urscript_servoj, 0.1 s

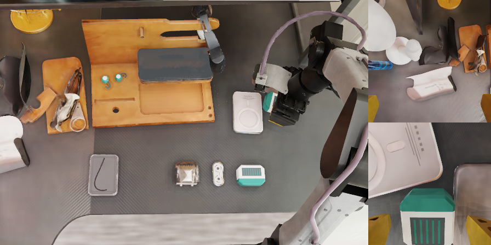R joints -14 114 76 -52 -11 -85, 357 -329 25, 5 19 -98, 95 -33 -1, 68. L joints 14 76 97 -84 7 11, 271 324 314, 47 0 -88, 3 -100 1, 94. Camera 2 -4 870, 33 -12 -94, -3 -99 11
servoj([-0.2377, 1.9922, 1.3249, -0.8996, -0.1906, -1.4767]) # right
rq_move(70) # right
servoj([0.2423, 1.3327, 1.7001, -1.4627, 0.1165, 0.1876]) # left
rq_move(0) # left

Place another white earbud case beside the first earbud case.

servoj([-0.2388, 1.9966, 1.3209, -0.8953, -0.1915, -1.4790]) # right
